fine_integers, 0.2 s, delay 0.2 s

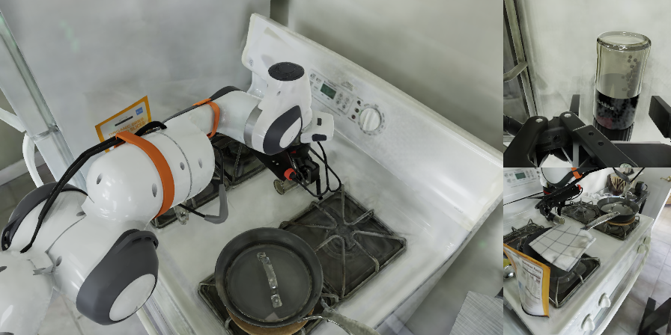R 808 122 31, 18 -3 -98, 8 100 -2, 70. Camera 288 -301 791, 44 51 -74, 76 -65 0
80772,12214,3136,1195,29581,-361,6996

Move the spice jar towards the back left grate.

81700,12245,2013,1206,29282,-187,6934
